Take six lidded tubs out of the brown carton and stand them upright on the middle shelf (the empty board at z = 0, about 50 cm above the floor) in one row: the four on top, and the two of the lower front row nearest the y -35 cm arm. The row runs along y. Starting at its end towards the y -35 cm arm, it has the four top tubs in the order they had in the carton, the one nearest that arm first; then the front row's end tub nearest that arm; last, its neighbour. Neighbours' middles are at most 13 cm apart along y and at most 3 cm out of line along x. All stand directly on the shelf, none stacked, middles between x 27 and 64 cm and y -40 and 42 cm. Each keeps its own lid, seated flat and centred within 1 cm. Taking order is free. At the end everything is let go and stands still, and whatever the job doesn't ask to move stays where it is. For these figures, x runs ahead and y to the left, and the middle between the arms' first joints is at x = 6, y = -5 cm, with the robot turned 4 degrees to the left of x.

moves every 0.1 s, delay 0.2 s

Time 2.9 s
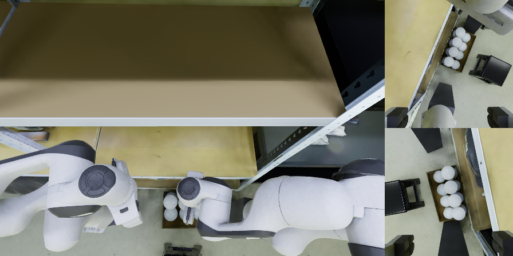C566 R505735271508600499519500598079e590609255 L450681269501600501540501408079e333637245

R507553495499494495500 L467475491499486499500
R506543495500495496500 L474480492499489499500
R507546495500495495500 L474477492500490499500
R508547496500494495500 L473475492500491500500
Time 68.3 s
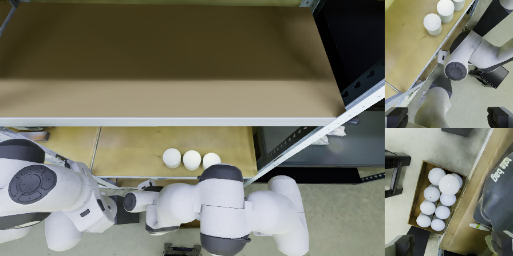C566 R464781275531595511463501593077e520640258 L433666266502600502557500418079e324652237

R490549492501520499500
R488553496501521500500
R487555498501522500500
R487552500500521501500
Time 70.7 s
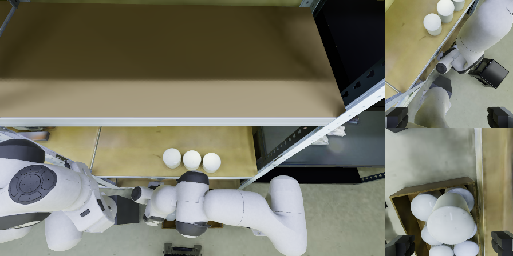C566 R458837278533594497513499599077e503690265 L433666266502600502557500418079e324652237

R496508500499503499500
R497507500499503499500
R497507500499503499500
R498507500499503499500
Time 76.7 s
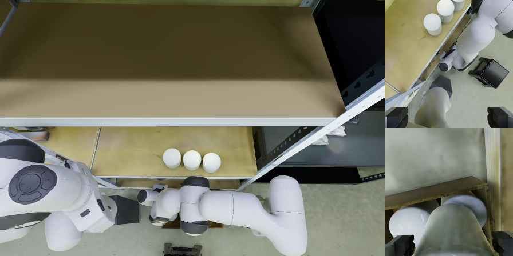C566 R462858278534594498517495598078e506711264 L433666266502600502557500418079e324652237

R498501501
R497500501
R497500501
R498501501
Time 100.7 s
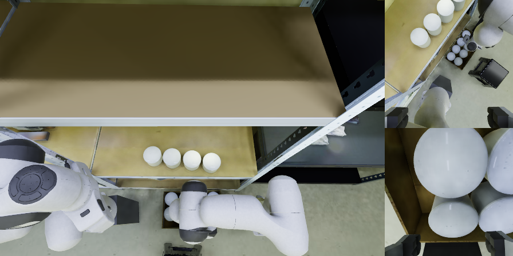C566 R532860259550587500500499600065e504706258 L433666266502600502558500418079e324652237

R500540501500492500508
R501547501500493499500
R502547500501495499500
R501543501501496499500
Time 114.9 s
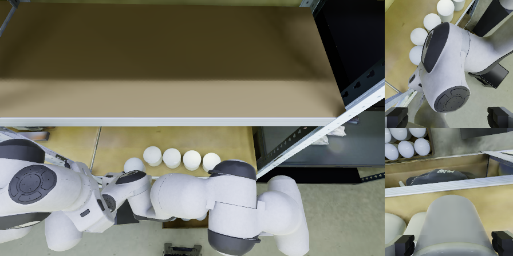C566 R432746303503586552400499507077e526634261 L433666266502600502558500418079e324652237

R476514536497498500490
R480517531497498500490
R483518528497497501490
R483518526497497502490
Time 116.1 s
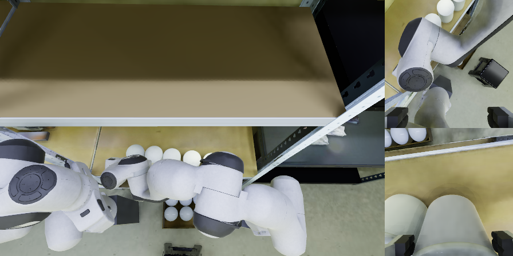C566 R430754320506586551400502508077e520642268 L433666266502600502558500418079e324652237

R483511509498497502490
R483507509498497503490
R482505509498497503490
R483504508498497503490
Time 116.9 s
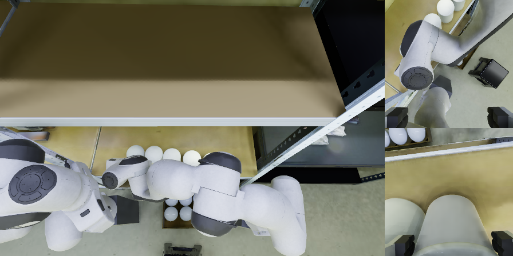C566 R430757321505586551400502507077e519644268 L433666266502600502558500418079e324652237

R493502503
R497501499
R499500497
R501500497
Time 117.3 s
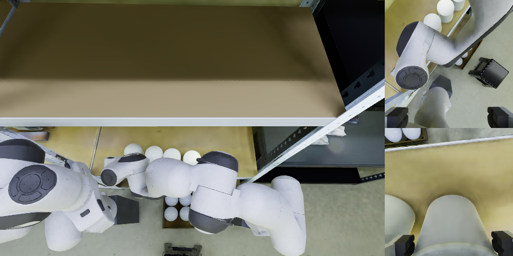C566 R426758323503586550400500505077e517646269 L433666266502600502558500418079e324652237

R502500497
R502500498
R502500498
R502500498
R502500498
R502500498
R503500498
R503500499
R503500499
R503500499
R503500499
R503500499
R503500499
R503500499
R503499497500500500514
R502499494
R502498489
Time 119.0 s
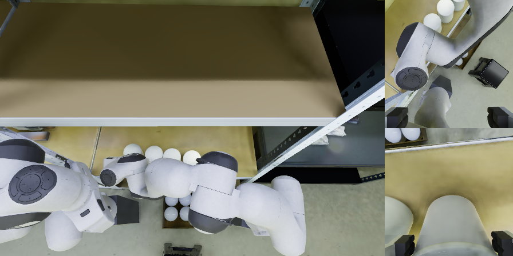C566 R426758323503587550400500505077e517646269 L433666266502600502557500418079e324652237

R501497485
R505495477
R508492472
R517496467501504501500
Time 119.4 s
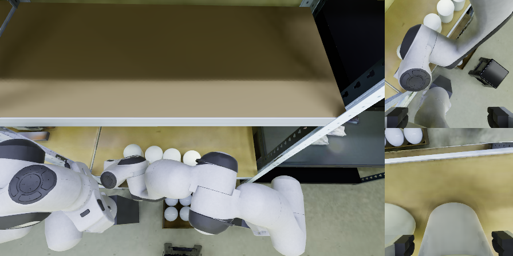C566 R426759319503587549400501504078e517646269 L433666266502600502557500418079e324652237

R524500465501506501500
R527502469502507501500
R530505471502512501500
R532506472502516501500
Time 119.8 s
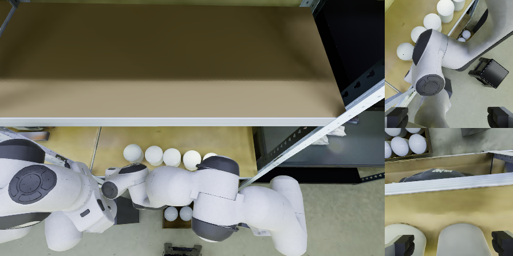C566 R430761309504588547400501506078e518643265 L433666266502600502557500418079e324652237

R531506474502518501500
R531508474502519502500
R531510474502521502500
R529509478502520502500
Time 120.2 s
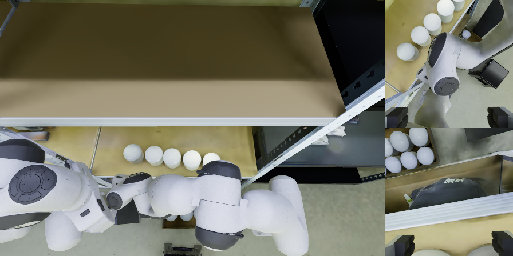C566 R439766299511588545402502520078e519641261 L433666266502600502557500418079e324652237

R529512479502520502500
R529515481502521502500
R527515484502519502500
R527518485502520501500
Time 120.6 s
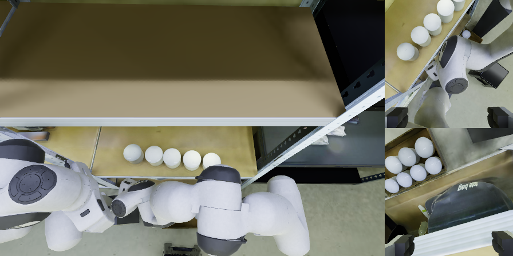C566 R448772290519589542408502538078e520641258 L433666266502600502557500418079e324652237

R527522486503521501500
R524523489503520502500
R524528491503520502500
R524532492503520502500
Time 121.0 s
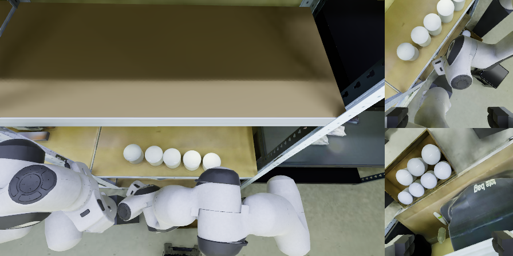C566 R458778284527589536417503555078e519641256 L433666266502600502557500418079e324652237

R521532494502519503500
R520536496502519503500
R520539498502520504500
R517537499502519504500
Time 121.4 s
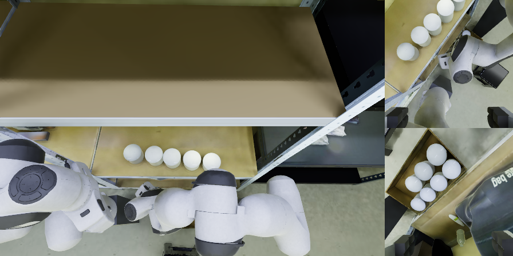C566 R469787280536589530430504572078e517644256 L433666266502600502557500418079e324652237

R518539500502520504500
R518541501502520504500
R516538502502519504500
R517540503502520504500
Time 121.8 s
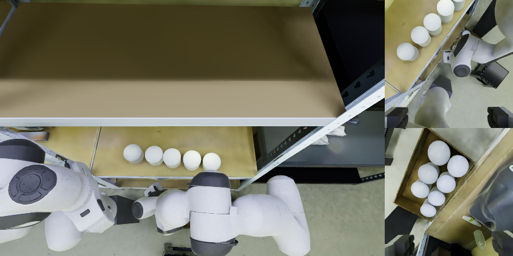C566 R477797277540589523445503584078e514649256 L433666266502600502557500418079e324652237

R518541502502521504500
R516539502502519504500
R517541501502519504500
R517543500502520504500
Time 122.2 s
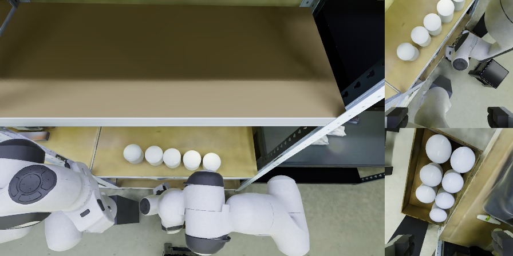C566 R484806276543589516460503592078e511655258 L433666266502600502557500418079e324652237

R517542500502519504500
R516544499502516504500
R516546498502513504500
R516548496502512504500
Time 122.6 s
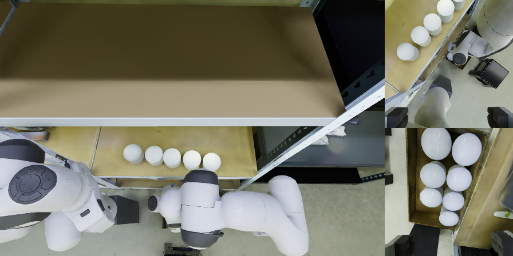C566 R492818274545589508479502598078e508663260 L433666266502600502557500418079e324652237

R509539498502509504500
R507541497502506504500
R505543496502504504500
R506548493502502504500
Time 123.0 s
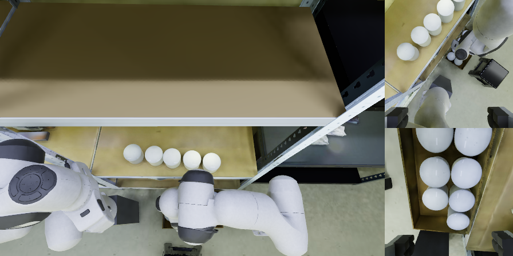C566 R499827271545589504487502599078e506671261 L433666266502600502557500418079e324652237

R503542496502502504500
R502545494502501504500
R501547492502501504500
R501549490503501504500
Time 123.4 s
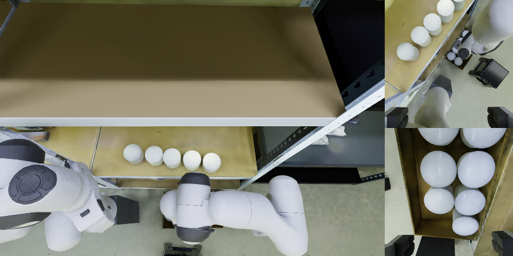C566 R504836268544590503489503599078e504679261 L433666266502600502557500418079e324652237

R499544492503500504500
R498542494503500504500
R496537495503500504500
R495534497504500504500
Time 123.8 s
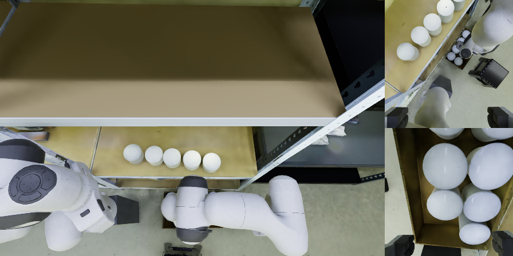C566 R508847263544590502489504599078e503689260 L433666266502600502557500418079e324652237

R494530498504500504500
R493527499504500504500
R493524500503500504500
R492522501503500503500
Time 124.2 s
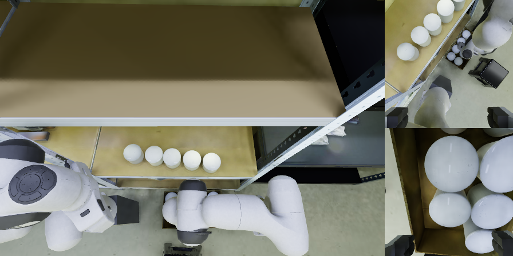C566 R509853260543590502489503599078e503696258 L433666266502600502557500418079e324652237

R492520502503500503500
R492520502503500503500
R493520502503500503500
R493517503503500503500
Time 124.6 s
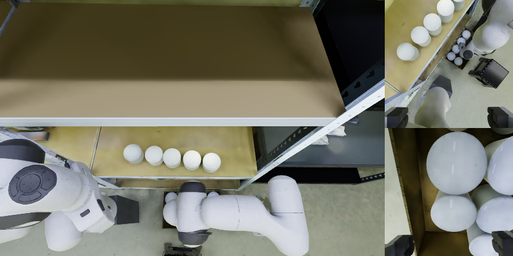C566 R510856259543590502490503599078e503699257 L433666266502600502557500418079e324652237

R492515504503500503500
R491512505504500504500
R490511506504500504500
R490510506504499504500
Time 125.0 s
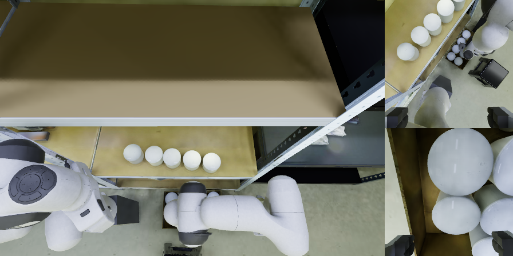C566 R510858258543590501490504599078e504701257 L433666266502600502557500418079e324652237

R491510506503499503500
R492509507503499503500
R495507507503499502500
R498505506
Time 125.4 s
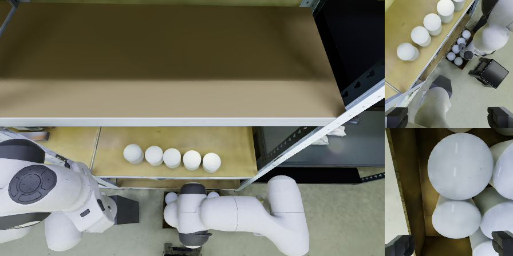C566 R509859257542591502490502599078e504702256 L433666266502600502557500418079e324652237

R499502503
hold
hold
R500497500
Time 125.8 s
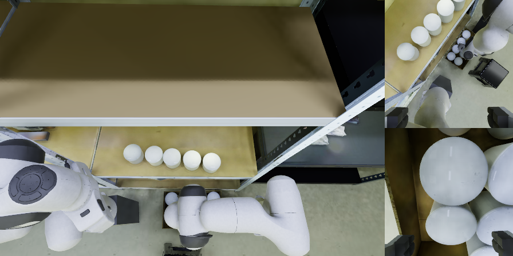C566 R508861259540591505489500599078e504704254 L433666266502600502557500418079e324652237

R501497500
R501497500
R501497500
R501497500
R501497500
R501497500
R501497500
R501497500
R501497500
R501498500
R500498500
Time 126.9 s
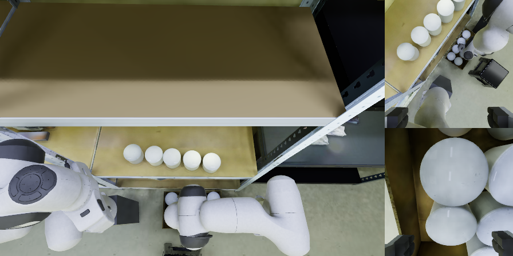C566 R508861259540591505489500599078e504704254 L433666266502600502557500418079e324652237

hold
hold
hold
hold
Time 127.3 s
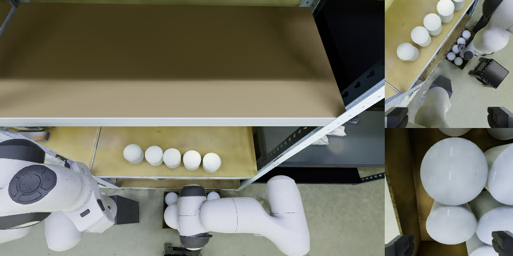C566 R508861259540591505489500599078e504704254 L433666266502600502557500418079e324652237

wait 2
R501512501499504500500
R503524502499508500500
R502532502499508500500
R501539500499506500500
R500539497499504500500
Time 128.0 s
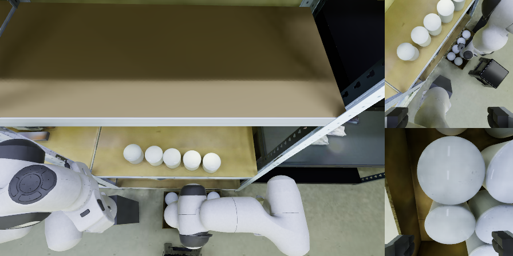C566 R508862260540591504492499600078e504704255 L433666266502600502557500418079e324652237

R499536494
R498533493
R497530493
R497528494
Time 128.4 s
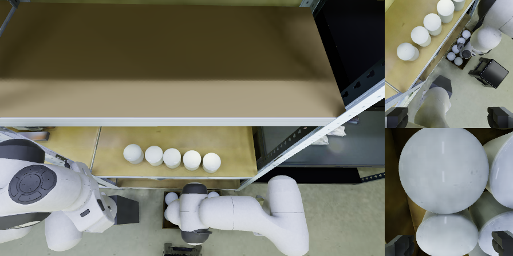C566 R509869261540592503495499600078e506712257 L433666266502600502557500418079e324652237

R497525495
R498523495
R498522495
R499522495
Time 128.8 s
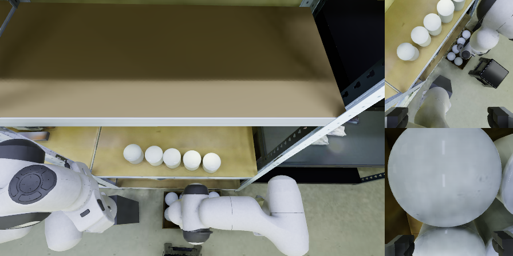C566 R509873261540592503495499600078e507716257 L433666266502600502557500418079e324652237

R499519495
R499518495
R499517495
R500516495
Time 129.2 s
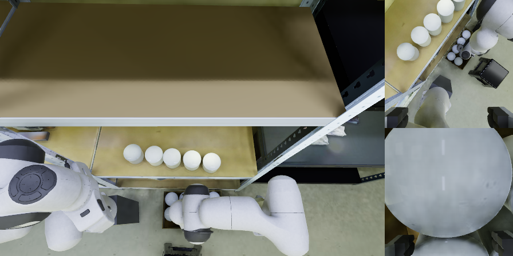C566 R509876261540592503495499600078e508719257 L433666266502600502557500418079e324652237

R500514495
R500513495
R500511495
R499510496
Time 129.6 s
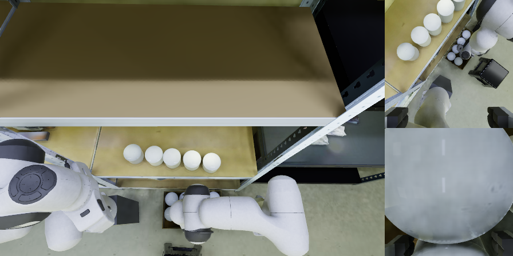C566 R509877261540592503495499600078e509720257 L433666266502600502557500418079e324652237

R499507497
R499504499
hold
hold
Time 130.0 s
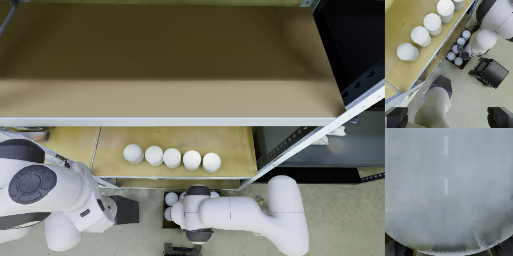C566 R509880260541591502497499600078e510722257 L433666266502600502557500418079e324652237

R500498500
R500498500
R500498500
R500498500
R500498500
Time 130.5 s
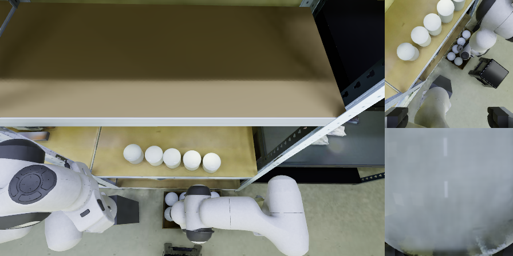C566 R509881260540591502497499600078e510723257 L433666266502600502557500418079e324652237

R500498500
R500498500
R500498500
R500498500
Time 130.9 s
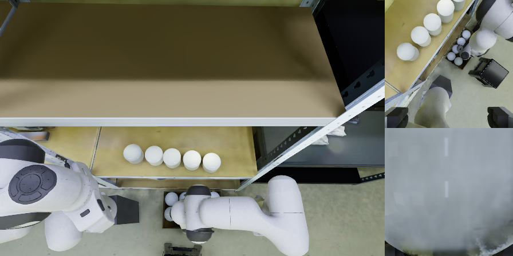C566 R509881260540591502496500600078e510723257 L433666266502600502557500418079e324652237

R500498500
R500498500
R500498500
R501498500
R501498500
R501498500
R501498500
R503498499
R505499499
R506499498
R506500498
R505500499
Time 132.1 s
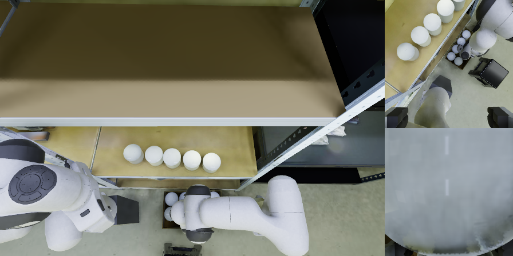C566 R509880259541591501496500600078e510723257 L433666266502600502557500418079e324652237

R503500499
R503500499
R503500499
R505501499
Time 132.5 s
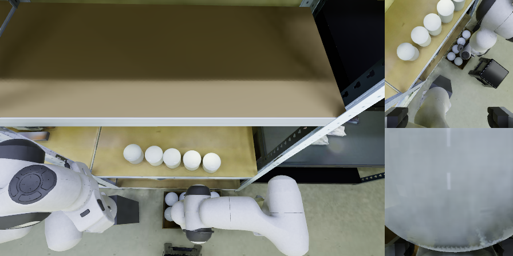C566 R511880259542591501496500600078e509722257 L433666266502600502557500418079e324652237

R505501500
R506501498
R507501497
R508501496
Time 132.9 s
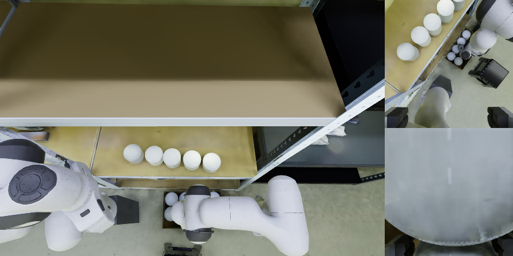C566 R513880259543590501497500600078e509722257 L433666266502600502557500418079e324652237

R508501495
R507501495
R506501495501500503500
R505501496501500503500
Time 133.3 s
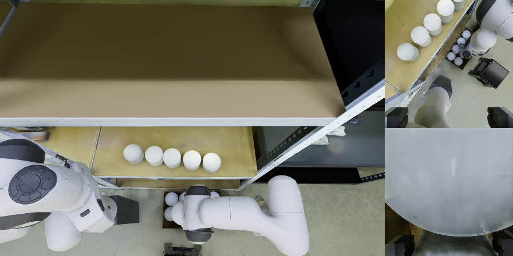C566 R515880258543590500497501600078e509722257 L433666266502600502557500418079e324652237

R504501497501500503500
R503501498501499503500
R502502498502499503500
R502502498502499503500
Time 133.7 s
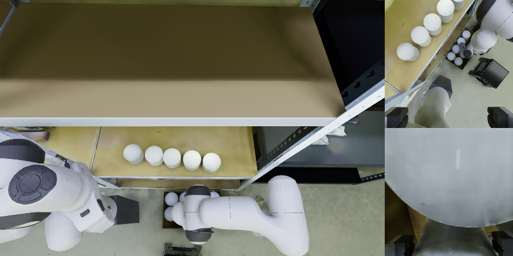C566 R517880256543590500497502600078e509722257 L433666266502600502557500418079e324652237

R502502498502499503500
R502502498502499503500
R502502498502499503500
R501502498502499503500
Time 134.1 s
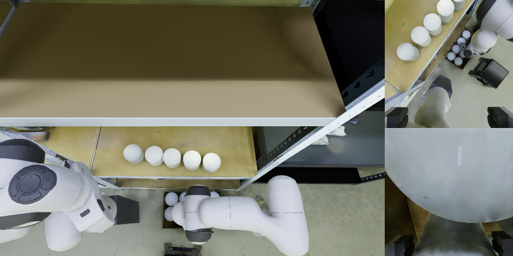C566 R517879256543590500497502600078e509722257 L433666266502600502557500418079e324652237

R501502499502500503500
R501502499502500503500
R502502499502500503500
R502502500502499502500
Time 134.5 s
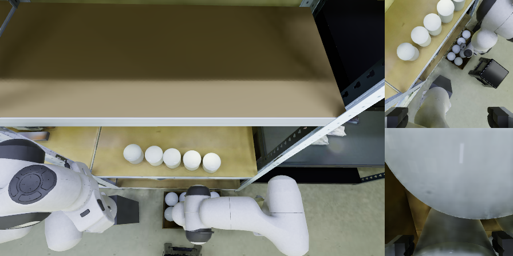C566 R518879256543591499497502600078e509722256 L433666266502600502557500418079e324652237

R503502500
R501502502
R501502502
R500502503
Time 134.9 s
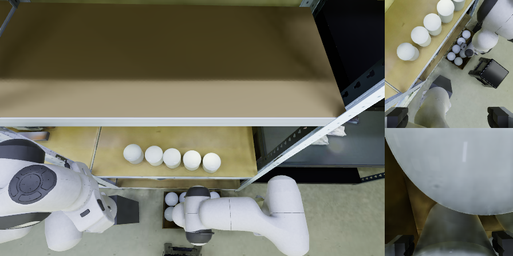C566 R519879255542591500496502600078e509722256 L433666266502600502557500418079e324652237

R500502503
R500502503
R500502503
R500502503
R500502502
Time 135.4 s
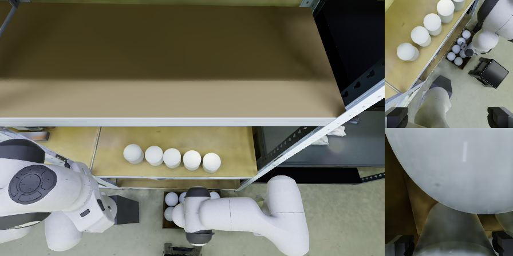C566 R519879255541591501496501600078e509722255 L433666266502600502557500418079e324652237

R501502501
R501502501
hold
hold
